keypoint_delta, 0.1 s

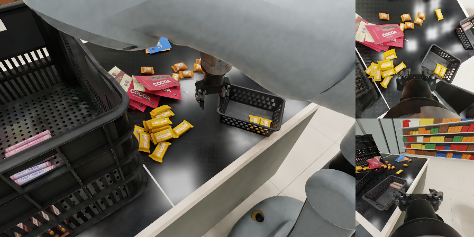R 564 520 881, -73 57 39, 49 3 87, 102. L 98 526 496, 5 98 16, 99 -8 13, 46. Camera 626, 0 76 65, 100 0 0

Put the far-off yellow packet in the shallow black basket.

L439471495468508498479495486
